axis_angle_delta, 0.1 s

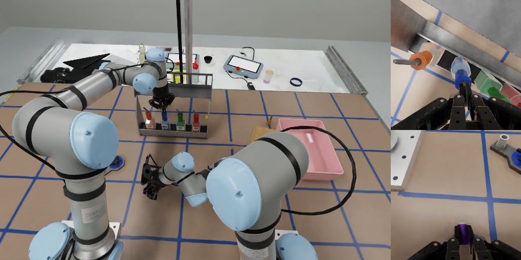R 255 160 41, -5 57 -82, 100 8 0, 16. L 625 116 189, 0 0 -100, 47 -88 0, 7. Camera -110 -63 949, 63 1 -78, 4 -100 1

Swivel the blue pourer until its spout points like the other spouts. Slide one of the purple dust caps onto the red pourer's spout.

right position: 0.1 0.0 0.7; rotation: 0.64 -0.77 -0.02 0.2; gripper: 0.0
left position: -0.1 0.0 -0.1; rotation: 0.00 0.00 -1.00 3.5; gripper: 0.0
